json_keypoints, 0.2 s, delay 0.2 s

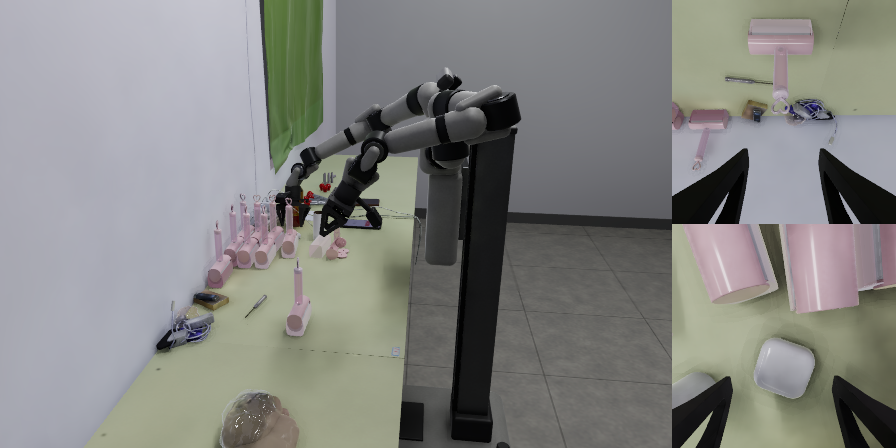R 509 -262 59, -2 32 -95, 98 -19 -8, 71. L 278 360 283, 50 1 -87, -1 100 0, 49. Camera 28 1791 825, 14 -93 -34, -99 -15 0
{"right": {"points": [510.9, -299.8, 172.6, 464.5, -253.3, 62.3, 553.6, -270.8, 55.0]}, "left": {"points": [217.8, 359.2, 386.9, 277.3, 394.6, 283.0, 277.9, 325.6, 282.7]}}

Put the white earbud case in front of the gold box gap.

{"right": {"points": [509.0, -306.9, 154.8, 463.1, -253.0, 47.5, 553.6, -267.7, 40.8]}, "left": {"points": [217.7, 359.2, 386.8, 277.2, 395.3, 282.9, 277.8, 325.2, 282.5]}}
